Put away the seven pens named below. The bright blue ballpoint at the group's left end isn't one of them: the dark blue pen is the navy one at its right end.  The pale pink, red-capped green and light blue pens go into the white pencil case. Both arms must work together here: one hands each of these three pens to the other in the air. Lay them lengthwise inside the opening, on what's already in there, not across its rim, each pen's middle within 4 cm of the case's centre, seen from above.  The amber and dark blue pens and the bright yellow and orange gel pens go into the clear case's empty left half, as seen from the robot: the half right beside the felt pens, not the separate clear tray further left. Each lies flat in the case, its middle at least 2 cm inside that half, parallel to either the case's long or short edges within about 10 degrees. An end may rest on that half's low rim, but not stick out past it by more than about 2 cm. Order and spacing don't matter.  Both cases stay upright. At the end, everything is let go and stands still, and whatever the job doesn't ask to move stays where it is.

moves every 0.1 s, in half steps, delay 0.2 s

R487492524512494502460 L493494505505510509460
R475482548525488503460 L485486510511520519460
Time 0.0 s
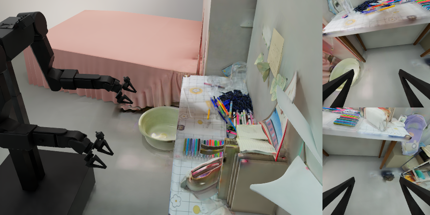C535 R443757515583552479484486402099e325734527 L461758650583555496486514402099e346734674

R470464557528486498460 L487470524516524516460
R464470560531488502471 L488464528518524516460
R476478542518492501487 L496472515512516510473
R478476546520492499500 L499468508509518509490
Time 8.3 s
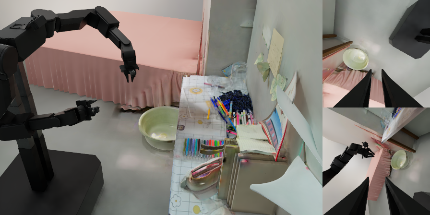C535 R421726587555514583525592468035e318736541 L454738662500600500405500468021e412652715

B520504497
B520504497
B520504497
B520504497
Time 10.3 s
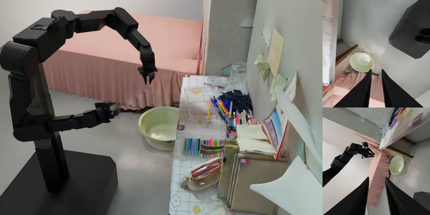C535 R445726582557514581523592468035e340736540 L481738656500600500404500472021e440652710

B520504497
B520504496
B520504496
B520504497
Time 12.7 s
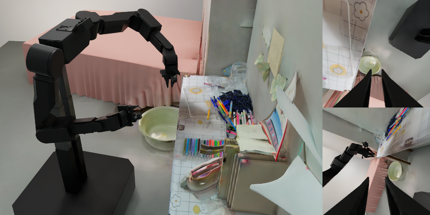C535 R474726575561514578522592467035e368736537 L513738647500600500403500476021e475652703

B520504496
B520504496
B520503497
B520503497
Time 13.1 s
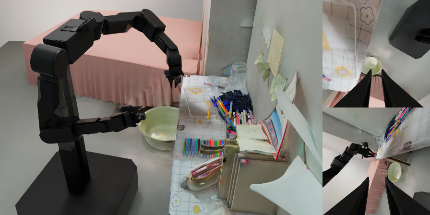C535 R479726573561514578522592467035e372736537 L518738646500600500403500476021e480652702

B520503497
B520504497
B520504496
B520504496
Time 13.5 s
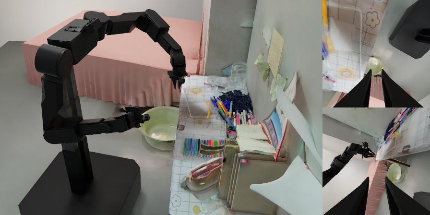C535 R483726572562514577522592466035e377736536 L524738644500600500403500477021e486652700

B520504496
B520504497
B520503497
B520503497
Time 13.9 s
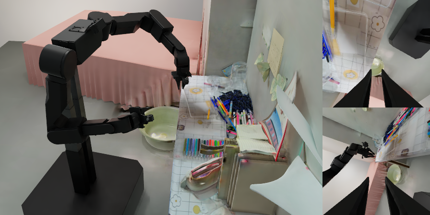C535 R488726571562514577521592466035e381736535 L529738642500600500403500478021e492652699

B520503497
B520503496
B520504496
B521504497
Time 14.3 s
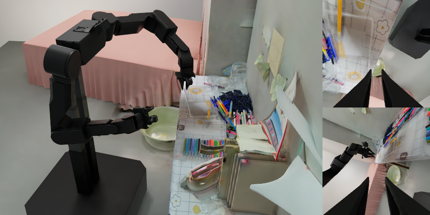C535 R493726569563514577521592466035e386736535 L534738641500600500402500478021e497652698

B521504497
B521504497
B520503497
B520503496
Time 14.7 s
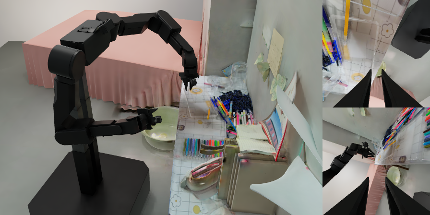C535 R498726568563514576521592466035e390736534 L539738639500600500402500479021e503652696

B520503496
B520503496
B520503497
B520503497
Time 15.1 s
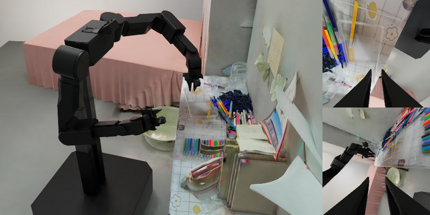C535 R502726566564514576521592466035e395736533 L545738637500600500402500480021e509652695

B520503497
B520503497
B520503496
B520503497
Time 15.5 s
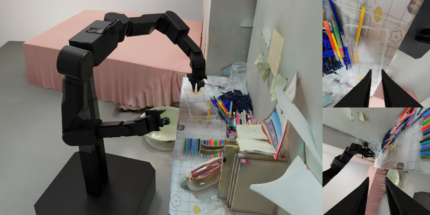C535 R507726565564514575520592466035e399736533 L550738636500600500402500480021e514652693

B520503497
B520503497
B520503496
B520503496
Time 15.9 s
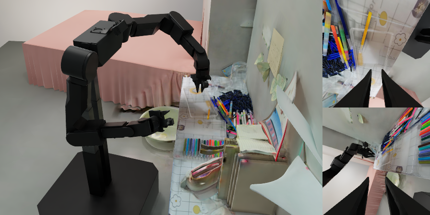C535 R511726564565514575520592466035e403736532 L554738634500600500402500481021e519652692

B520503496
B520503497
B520503497
B520502497
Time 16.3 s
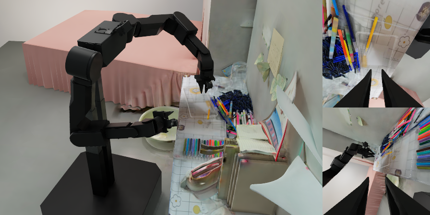C535 R516726562566514574520592465035e408736531 L560738632500600500402500482021e525652690

B520502496
B520502496
B520502497
B521502497
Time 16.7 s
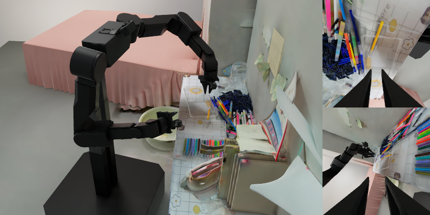C535 R520726561566514574520592465035e412736531 L565738631500600500402500482021e530652689

B521502497
B521502497
B520502496
B520502496
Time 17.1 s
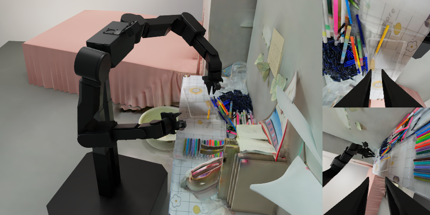C535 R526726559567514573520592465035e417736530 L570738629500600500401500483021e536652687

B520501497
B520501497
B520501497
B516501497
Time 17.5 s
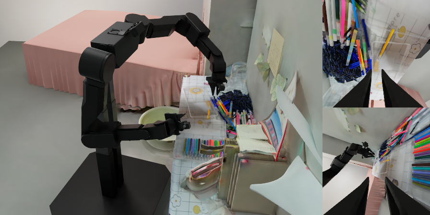C535 R530726558567514573519592465035e422736529 L575738627500600500401500484021e542652686

B511500498
B506500499
hold
hold
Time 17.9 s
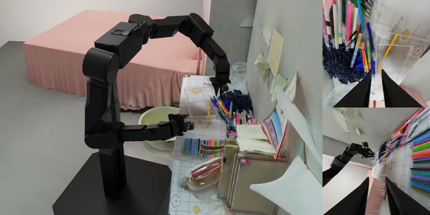C535 R534726556567514573519592465035e425736528 L579738625500600500401500484021e546652684

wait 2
L514514478500494500500
L527528455500488500500
L519526457
L516530454501496502500
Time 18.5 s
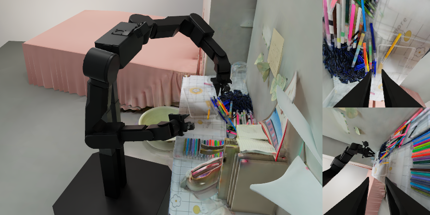C535 R534726556567514573519592465035e425736528 L582739624501600500402501480021e547652683

L528534457501488502500
L525534455501490502500
L517530456500494500500
L519530468500490500500
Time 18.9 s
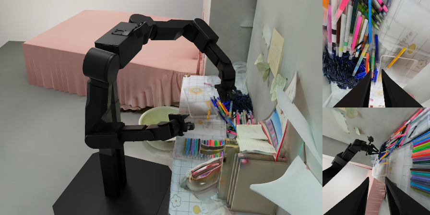C535 R534726556568514572519592465035e425736528 L586745615500600500403500475021e552657674

L510536480501494502500
L501538485
L496534495
L496532499
